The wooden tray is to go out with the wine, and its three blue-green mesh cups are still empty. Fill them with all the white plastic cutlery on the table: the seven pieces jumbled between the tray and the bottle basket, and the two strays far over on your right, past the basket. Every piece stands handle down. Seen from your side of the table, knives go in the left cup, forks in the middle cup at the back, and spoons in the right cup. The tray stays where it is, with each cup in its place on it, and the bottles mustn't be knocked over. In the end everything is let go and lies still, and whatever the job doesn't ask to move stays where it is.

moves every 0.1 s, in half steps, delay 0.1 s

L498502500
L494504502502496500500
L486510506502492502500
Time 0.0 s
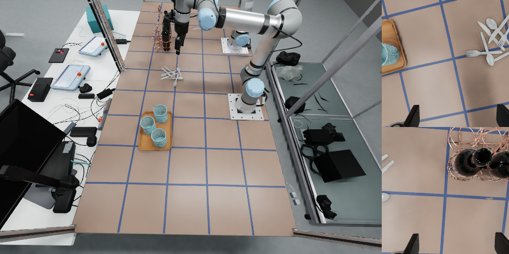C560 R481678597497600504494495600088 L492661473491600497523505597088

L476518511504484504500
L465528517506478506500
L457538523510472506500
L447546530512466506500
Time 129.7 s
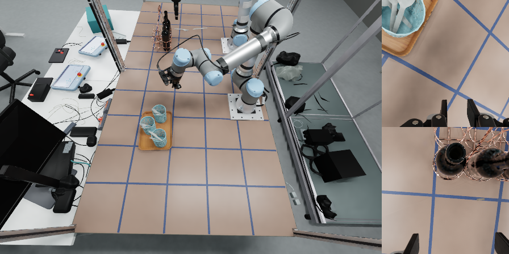C560 R481686616498600500492499600088 L480699441478593531450462578027

R536578683488494502500
R553586694488494504500
R571592704488494508500
R596604725486492512500
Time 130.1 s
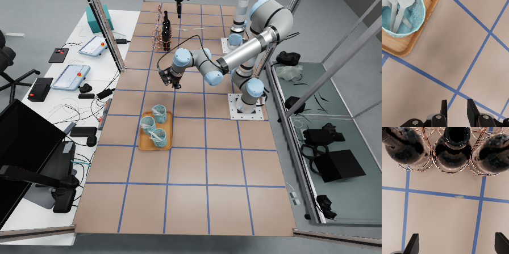C560 R486697640497600495490505599088 L480699441478593531450462578027

R582584679488494510500
R602590685488494514500
R620594684491494516500
R647602691493492520500
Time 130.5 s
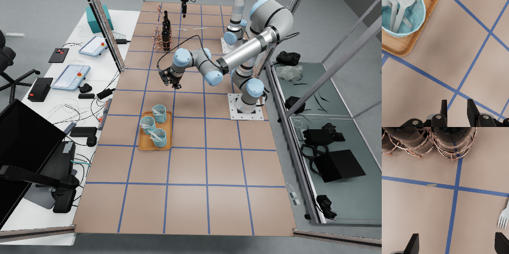C560 R498708664492599489487510599088 L480699441478593531450462578027

R621580648495494516500
R635582639497494520500
R642582629499494522500
R656584625503494524500
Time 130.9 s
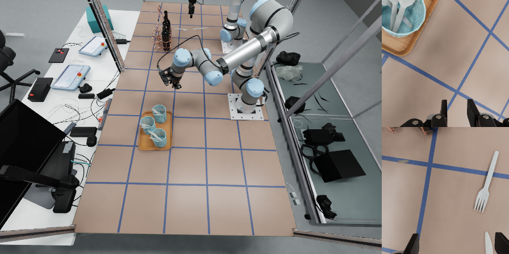C560 R514719684485598487483511598088 L480699441478593531450462578027

R666586616505494526500
R664580600507494526500
R653574583509496524500
R636564563511496522500
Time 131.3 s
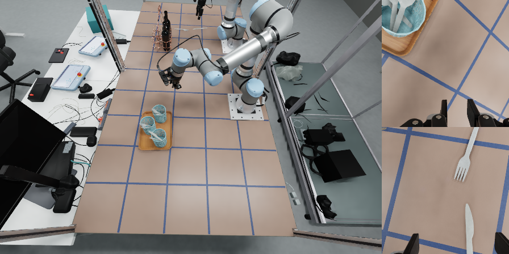C560 R533729698475596488480507598088 L480700441478593531450462578027

R616554548511498518500
R593542535510498514500
R567530522508498510500
R542518513506500508500
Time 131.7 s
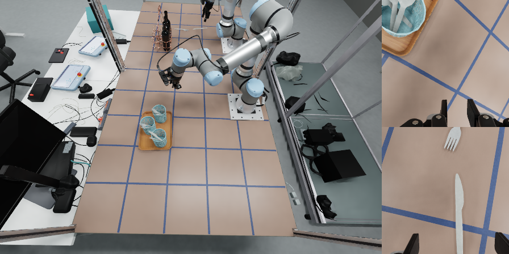C560 R547735703468594491479502598088 L480700441478593531450462578027

R524510507
R512504504
R506502502
hold
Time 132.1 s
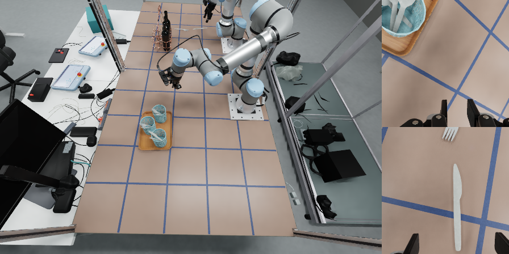C560 R550737704467594493479500598088 L480700441478593531450462578027

hold
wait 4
R498518504
R496560512
R496600514
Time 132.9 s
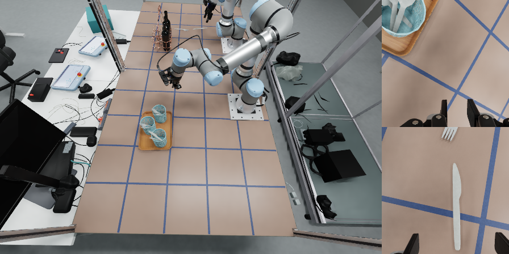C560 R550738705466594493479499598088 L480700441478593531450462578027

R498610512
R498588508
R500560504
R500534500
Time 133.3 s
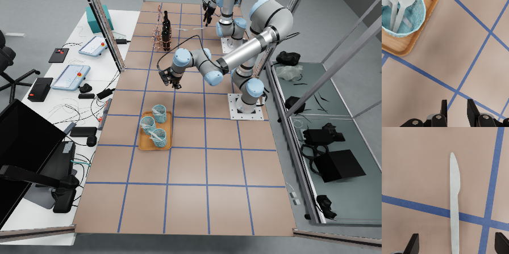C560 R549749706466594493479499598088 L480699441478593531450462578027

R500518500
R500508498
R500504498
hold
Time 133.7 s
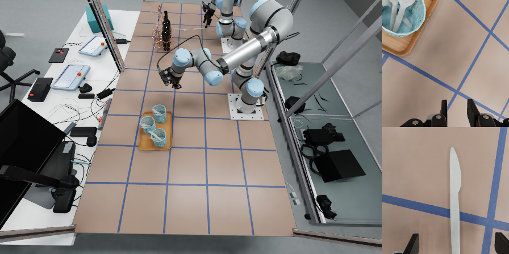C560 R550751706466594493479499598088 L480699441478593531450462578027

R500502500498500498460
R500504500498500498460
R500506500500500500460
R500506502
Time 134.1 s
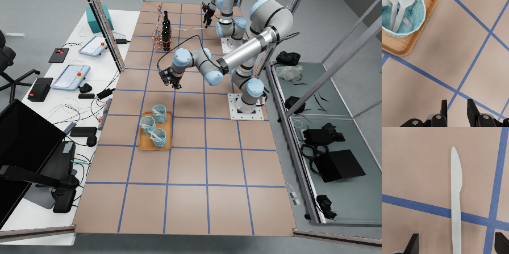C560 R550752706467594493479500598073 L480699441478593531450462578027

R500506502500500500460
R500506500500500500466
R500506500500500500477
R500506500500500500477
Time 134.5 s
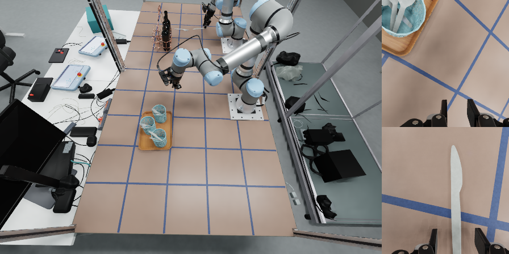C560 R549753706467594493479500598034 L480699441478593531450462578027

R500508500500500500490
R500508500
R500508500
R500508500
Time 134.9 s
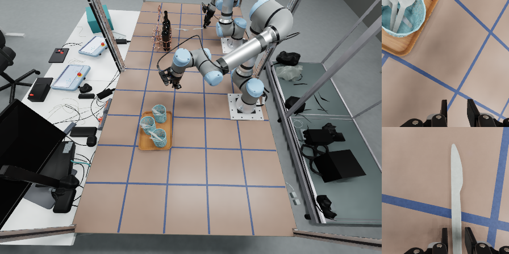C560 R549754706467594492479500598024 L480699441478593531450462578027

R500506502
R500506502
R500506502
R500508500
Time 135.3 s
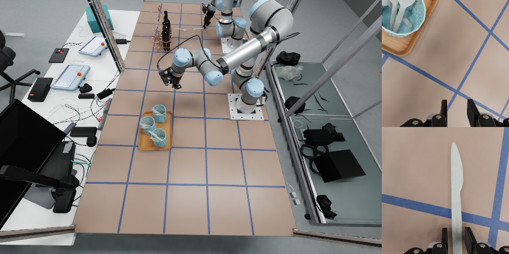C560 R549755706467594492479500598024 L480699441478593531450462578027

R500508500
R500508500
R500500500
hold
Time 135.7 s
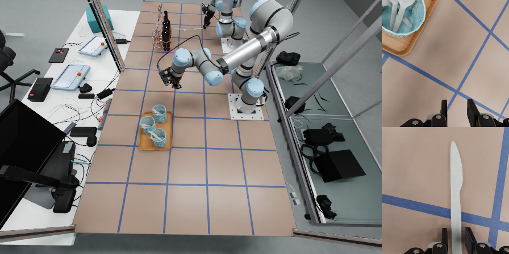C560 R549755706467594492479500598024 L480699441478593531450462578027

hold
hold
hold
R500498500
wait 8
R498498502
hold
hold
hold
hold
hold
hold
R500500500500500500476
R500500500500498500476
R500500500500500500476
hold
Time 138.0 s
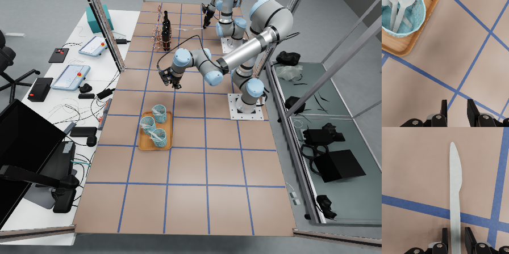C560 R549755706467594492479500598010 L480699441478593531450462578027

R500476500500500500490
R500452500500500500490
R515426459500486494490
R529410419500470488490
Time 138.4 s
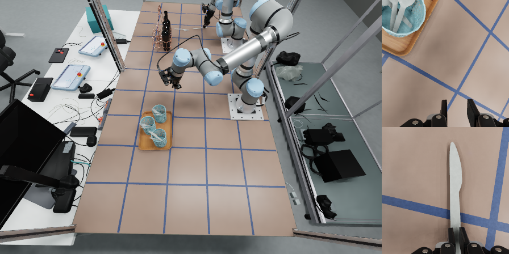C560 R549752706467594492478501598010 L480699441478593531450462578027

R529426421500470488490
R524448435500476490490
R515472457500486494490
R507488478500492498490
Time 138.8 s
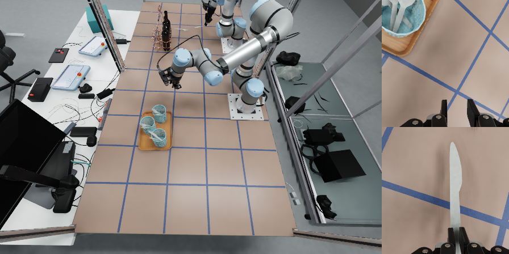C560 R552743698472595489467502594010 L480699441478593531450462578027

R504494488
R502498494
hold
hold
